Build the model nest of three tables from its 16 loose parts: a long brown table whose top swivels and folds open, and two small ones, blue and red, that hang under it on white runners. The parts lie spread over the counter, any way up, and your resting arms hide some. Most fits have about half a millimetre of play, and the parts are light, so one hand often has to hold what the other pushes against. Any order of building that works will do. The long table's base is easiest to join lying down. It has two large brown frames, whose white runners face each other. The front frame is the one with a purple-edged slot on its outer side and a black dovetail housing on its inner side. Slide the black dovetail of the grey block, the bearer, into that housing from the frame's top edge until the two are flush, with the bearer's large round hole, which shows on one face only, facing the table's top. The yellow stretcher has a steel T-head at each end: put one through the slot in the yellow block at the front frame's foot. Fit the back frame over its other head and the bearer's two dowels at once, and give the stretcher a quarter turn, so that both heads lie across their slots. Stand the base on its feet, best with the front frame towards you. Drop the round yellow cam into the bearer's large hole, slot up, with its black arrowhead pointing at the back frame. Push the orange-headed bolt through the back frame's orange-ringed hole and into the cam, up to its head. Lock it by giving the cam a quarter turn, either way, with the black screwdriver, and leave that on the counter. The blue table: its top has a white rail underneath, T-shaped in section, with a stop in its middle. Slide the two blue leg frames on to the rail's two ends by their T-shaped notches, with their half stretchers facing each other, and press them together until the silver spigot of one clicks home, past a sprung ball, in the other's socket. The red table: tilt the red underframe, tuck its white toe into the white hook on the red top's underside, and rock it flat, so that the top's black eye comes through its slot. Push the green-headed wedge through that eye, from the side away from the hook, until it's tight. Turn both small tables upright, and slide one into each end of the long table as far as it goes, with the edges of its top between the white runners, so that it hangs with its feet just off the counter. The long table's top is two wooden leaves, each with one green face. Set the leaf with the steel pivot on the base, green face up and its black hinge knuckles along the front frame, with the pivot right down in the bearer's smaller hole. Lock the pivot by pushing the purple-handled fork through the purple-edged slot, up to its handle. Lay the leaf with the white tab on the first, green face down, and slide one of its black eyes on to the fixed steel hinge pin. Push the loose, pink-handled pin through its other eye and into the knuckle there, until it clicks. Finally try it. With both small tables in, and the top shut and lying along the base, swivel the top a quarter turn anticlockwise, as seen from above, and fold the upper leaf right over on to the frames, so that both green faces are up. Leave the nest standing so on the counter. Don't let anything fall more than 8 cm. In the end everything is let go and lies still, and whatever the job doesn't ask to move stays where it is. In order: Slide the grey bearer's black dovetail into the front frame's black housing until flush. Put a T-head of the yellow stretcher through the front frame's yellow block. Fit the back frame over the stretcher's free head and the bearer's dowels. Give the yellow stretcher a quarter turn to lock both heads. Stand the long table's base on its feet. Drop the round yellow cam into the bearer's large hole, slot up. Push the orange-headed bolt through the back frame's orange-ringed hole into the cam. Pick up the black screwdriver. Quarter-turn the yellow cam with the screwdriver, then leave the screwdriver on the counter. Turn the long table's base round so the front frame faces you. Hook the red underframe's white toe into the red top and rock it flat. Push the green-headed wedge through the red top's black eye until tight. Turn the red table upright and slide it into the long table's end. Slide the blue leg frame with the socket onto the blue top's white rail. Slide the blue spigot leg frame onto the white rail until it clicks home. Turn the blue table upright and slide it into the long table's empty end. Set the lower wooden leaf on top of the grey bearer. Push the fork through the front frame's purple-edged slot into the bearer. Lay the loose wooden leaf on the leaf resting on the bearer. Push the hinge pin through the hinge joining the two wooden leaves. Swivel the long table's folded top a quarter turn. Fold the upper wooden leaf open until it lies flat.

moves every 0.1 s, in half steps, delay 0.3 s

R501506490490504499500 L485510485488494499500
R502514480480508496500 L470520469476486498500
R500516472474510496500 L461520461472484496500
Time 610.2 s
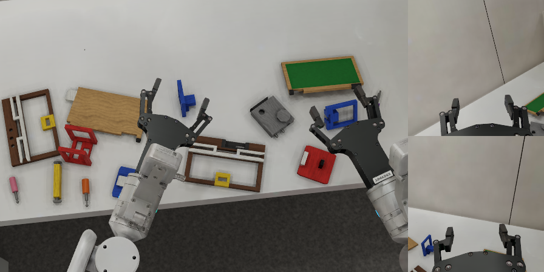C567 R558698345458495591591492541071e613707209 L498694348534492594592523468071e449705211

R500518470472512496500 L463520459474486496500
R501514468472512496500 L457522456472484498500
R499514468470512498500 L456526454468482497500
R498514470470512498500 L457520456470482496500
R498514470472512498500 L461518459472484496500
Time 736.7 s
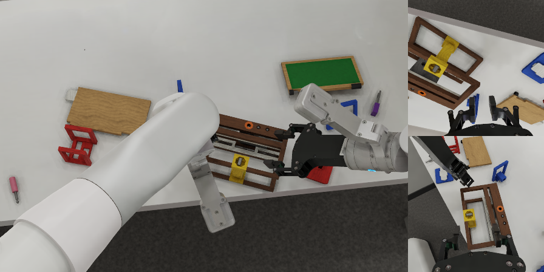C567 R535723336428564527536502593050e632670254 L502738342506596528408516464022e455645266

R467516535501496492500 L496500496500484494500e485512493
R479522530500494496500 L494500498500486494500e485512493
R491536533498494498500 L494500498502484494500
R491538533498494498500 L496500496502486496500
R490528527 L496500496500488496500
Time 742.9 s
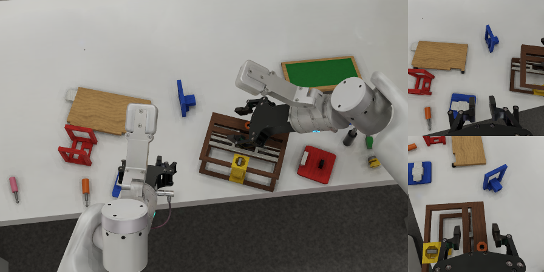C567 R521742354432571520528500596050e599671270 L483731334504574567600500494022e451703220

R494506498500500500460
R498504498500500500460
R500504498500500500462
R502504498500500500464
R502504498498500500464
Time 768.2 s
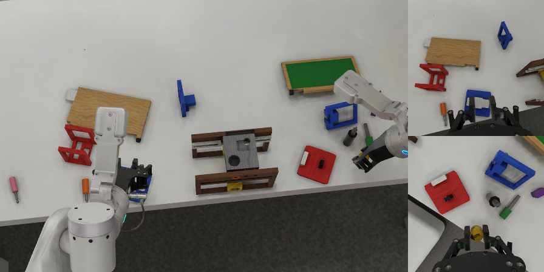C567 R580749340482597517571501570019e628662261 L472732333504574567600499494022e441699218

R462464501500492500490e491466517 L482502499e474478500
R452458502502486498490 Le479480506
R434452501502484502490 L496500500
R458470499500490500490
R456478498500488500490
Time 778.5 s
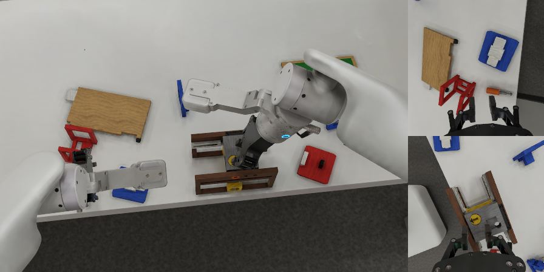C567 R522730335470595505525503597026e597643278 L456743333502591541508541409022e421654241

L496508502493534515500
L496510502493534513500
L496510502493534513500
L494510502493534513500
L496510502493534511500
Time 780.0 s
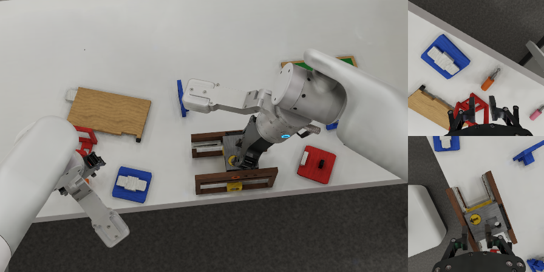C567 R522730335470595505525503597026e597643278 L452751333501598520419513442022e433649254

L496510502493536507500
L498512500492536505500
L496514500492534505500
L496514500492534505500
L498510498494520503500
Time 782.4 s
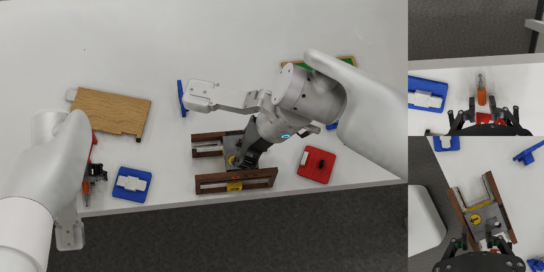C567 R522729335470595505525503597026e597643278 L449761335500600509401501489022e450657262

L500506500500500500478
L500502500500500500478
L498500500500500500488
L498500500500500500489
L500500500500500500489
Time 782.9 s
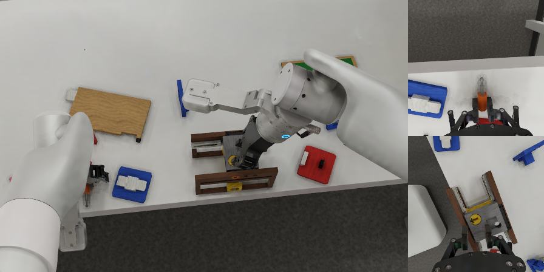C567 R522729335470595505525503597026e597643278 L450763335500600509401501489012e453660262

hold
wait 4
R500502500504490496540 L499474484500496500490
R500502500508480495540 L499448468500494498490
R498502500508476495533 L498430470502494496490
R500502500504486496514 L501454486
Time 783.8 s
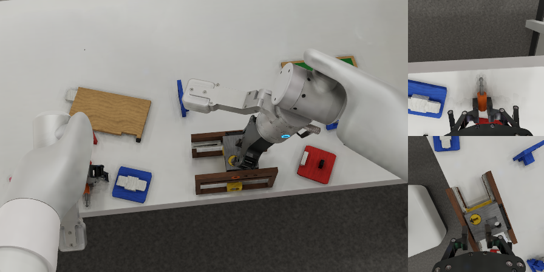C567 R522730335470595505524502597032e597643278 L450763334499600508401500488012e451659262

R500502504506484495505 L508460479502488494490
R502504504510476495500 L513454461503476490490
R500502502508478495500 L509454465503478490490
R502504500509476493500 L513460469503476490490
R500504502511468491500 L519462469503468488490
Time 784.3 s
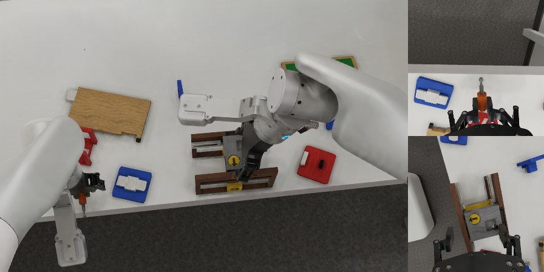C567 R522730336473596506506495600070e595640278 L450752325501600508402503479012e435648256

R500504502513464491500 L521464470501466486490
R500504502513464491500 L520468474501466486490
R502504500511464489500 L522472478499464486490
R500504500509464489500 L522476480499464486490
R500504502509464491500 L521478484499466486490
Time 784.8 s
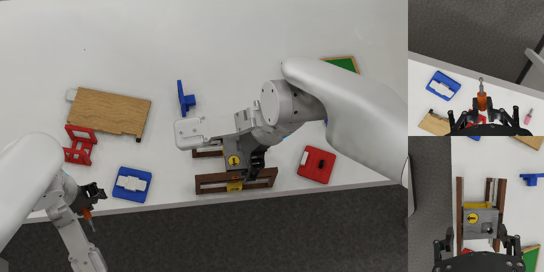C567 R522731336477597509479486597070e593637278 L454743316509599511412513453012e424642246

R502504504511464491500e492502501 L522480482497466486490
R502504504511466489500 L523482486495466486490
R498506498507466491500 L523484486495466486490
R500508500507464489500 L523486486495466486490
R502504504509464489500 L523488484493466485490
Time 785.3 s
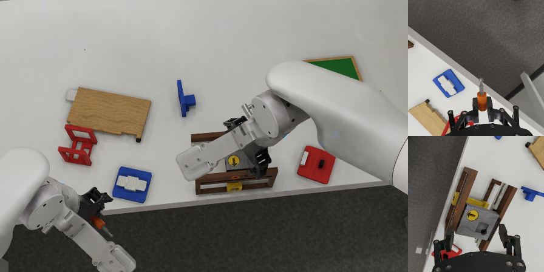C567 R522732337483598512448481583070e590635278 L460738311517598512434521427012e418641239

R500504502507464489500 L523490486493466485490
R502504502507464489500 L523490488491466485490
R502504502507464489500e492508499 L525490490491466485490
R500504504507464489500e494510500 L525492492491466487490
R498508500505466490500 L525494492489466487490
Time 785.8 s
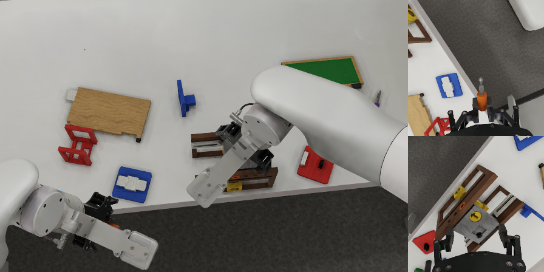C567 R522733336488598513422483560070e586635278 L466736307526596512464522409012e416642235

R498506498505464488500 L527492492489466485490
R500506500505464488500 L527494492489468485490
R500504504505464488500 L525496492489468487490
R502504504503464488500 L525496494487468487490
R500504502503464488500e490514499 L526496496487468485490
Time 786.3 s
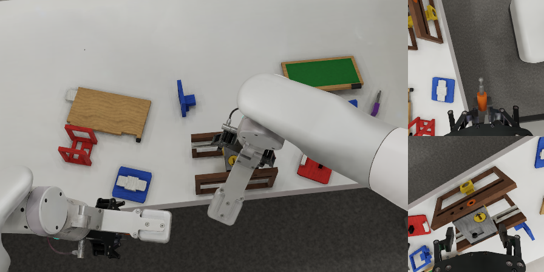C567 R523734337494599516405489530070e583635278 L473734304534593512496514401012e414644233

R500504504503464488500e492516499 L526496498487468487490
R496508498501466490500 L526498496485468487490
R496506498500480494500 L528498496483470487490
R498504498500494498500 L528500496483470487490
L530498500483470487490
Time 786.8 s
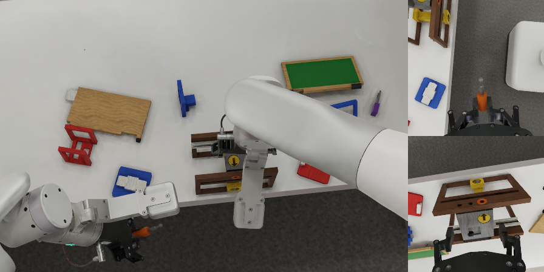C567 R523735338499598517400499497070e580637278 L480733303542590512527500404012e414647232

L528500498483470487490
Re510516501 L530502500481470488490
Re512518501 L530502500479470488490
R500504496 L532502503481472486490
L530504502481472488490e508532503
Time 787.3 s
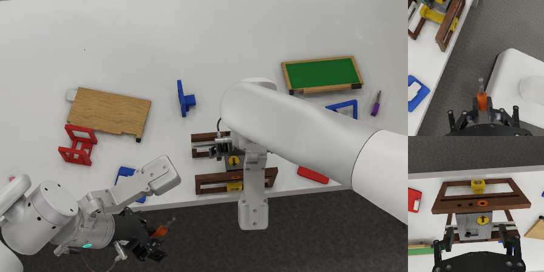C567 R523735337500598518400501492070e579637278 L487733302550586510552479417012e415651232

L532504503479472488490
L536504505477472486490
L534506507477474488490
Re508516501 L534508507477474490490
Re508516501 L535508509477474490490
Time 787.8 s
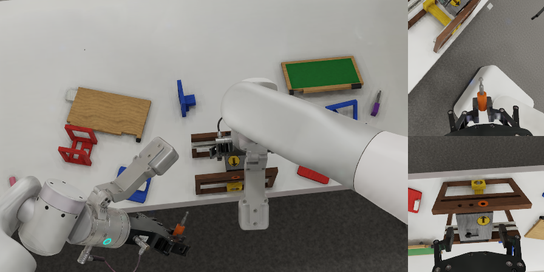C567 R523736337499598518400501492070e580639278 L496734302558581508568458440012e417658234

R498504496 L537510511477474488490
L541510513475474488490e524510526
L541512515473476490490e525506532
L542516524475478492490
L546518528477478492490
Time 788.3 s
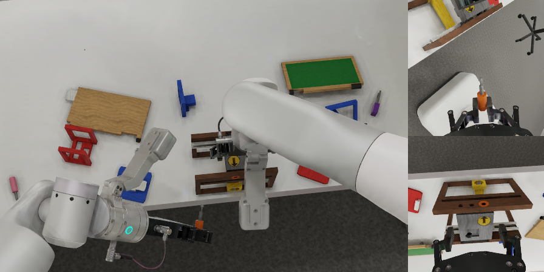C567 R523736337500598518400501492070e581640278 L505736304565576505573439469012e422664237

L531514517484486497490
Re506514500 L523514516492494499490
Re506516500 L520514522494494498490
R498502496 L524512520494496498490
L519512518494496500490
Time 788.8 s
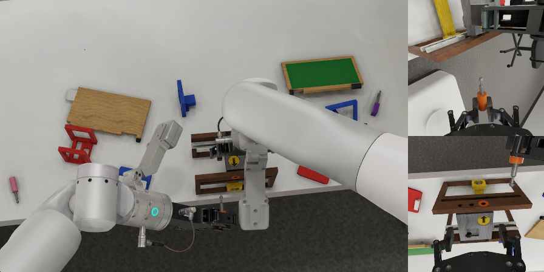C567 R523735337500598518400501492070e581641278 L515740309569572502572431495012e429667244

L515510513
L511506511498498500490
L509504509498498500490
L509506509496498500490
L509506509
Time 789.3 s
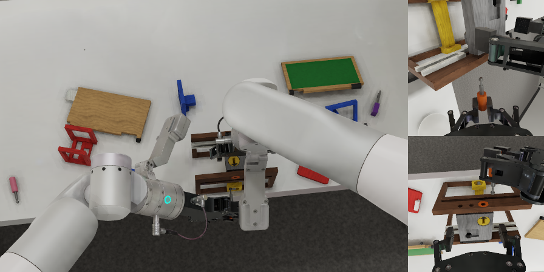C567 R523736337500598518400501492070e582642278 L520743313570571502571430500012e435669248

L509506509498498500490
L506502504
hold
hold
hold
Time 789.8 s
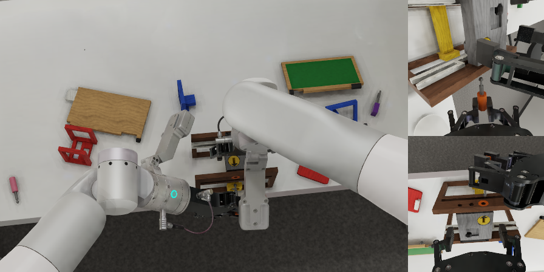C567 R523735337500598518400501492070e582643278 L522744315570571501571430503012e438670250

R500514504
R500524504
R498526502
R498522502
R500518504498500502500
R500516502
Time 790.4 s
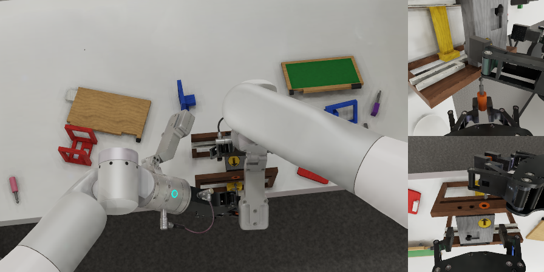C567 R523738338500598518400501492070e581644278 L522744315570571501571430503012e438670250

R500516504
R498514502e496522498
R500512502e500520498
R498512498
R500506502500500500460
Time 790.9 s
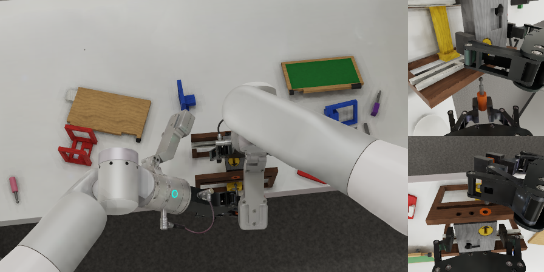C567 R523742339499599517400501491070e580647278 L522744315570571501571430503012e438670250

R498500502500500500460
R498500500500500500460
R498500500500500502460
R498500500500500502460
R500500500500500500460
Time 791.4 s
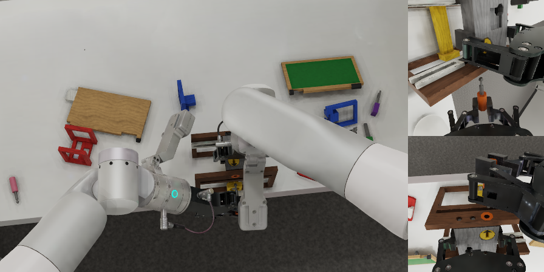C567 R523744339499599517400501491058e579650277 L522744315570571501571430503012e438670250

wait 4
L500498506498500500490
L499496510496500500490
L499494514496498500490
L499494516496498500490
L499496510
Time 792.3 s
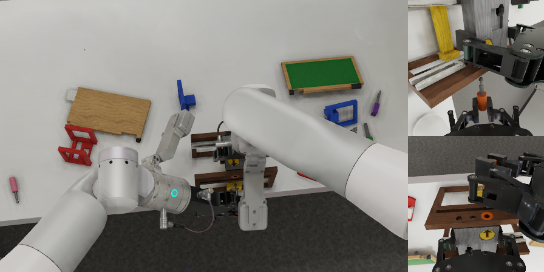C567 R523744339499599517400500491058e579650278 L522744315571571500571430504012e439670251

L500496506
hold
hold
hold
L500498500500502500490
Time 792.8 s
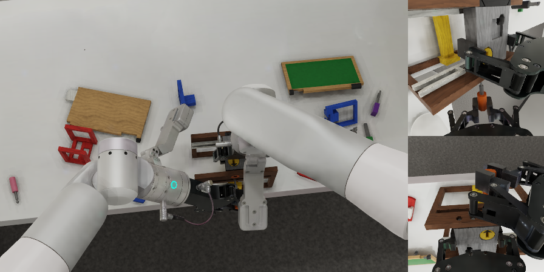C567 R523744339499599517400500491058e579650278 L522743318571571499571430507012e441670252

L500500502
L502500506
L500500504
L500500502
L500500502
L502498504
L502500504
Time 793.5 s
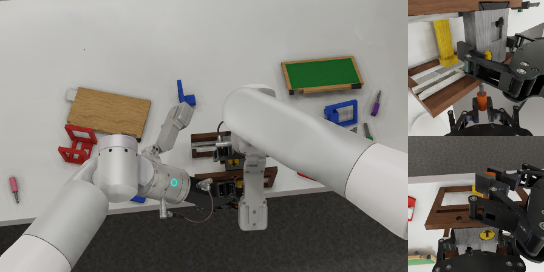C567 R523744339499599517400500491058e579650278 L522743318571571499571430506012e442670253

hold
L498500502
hold
hold
L500500502
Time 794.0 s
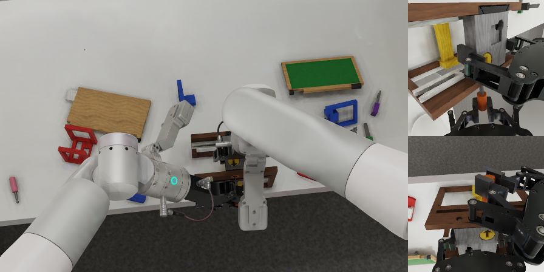C567 R523744339499599517400500491058e579650278 L522743319571571499571430506012e443669254

L499500508
L499500514
L499500516
L497500516
L497500514
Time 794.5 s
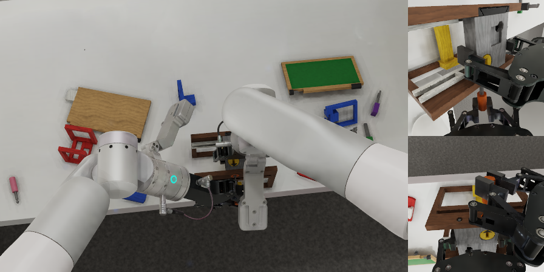C567 R523744339499599517400500491058e579650278 L522743320571571498571429506012e444669254

L497500516
L497500518
L500500500500500500490
L500500500
hold
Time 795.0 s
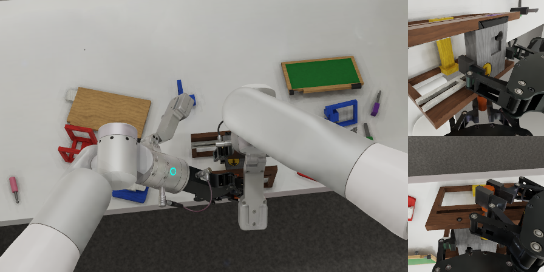C567 R523744339499599517400500491058e579650278 L522743323571570498570429506012e447669256

hold
hold
hold
L500500502
L500500506
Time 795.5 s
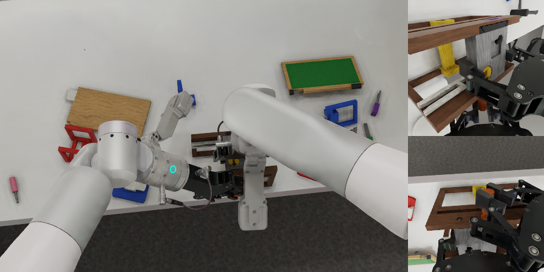C567 R523744339499599517400500491058e579650278 L521743323571571498571429506012e447669256

L499500508
L499500508
L499500508
L497500508500498500490
L497500508
L497500508
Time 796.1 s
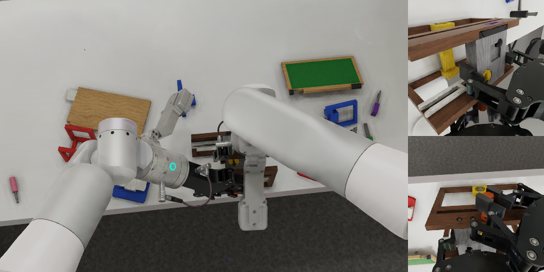C567 R523744339499599517400500491058e579650278 L521743324571570498570429506012e449669257

L497500508
L497500510
L497500508
L498500506e494492502
L496500506e492492501
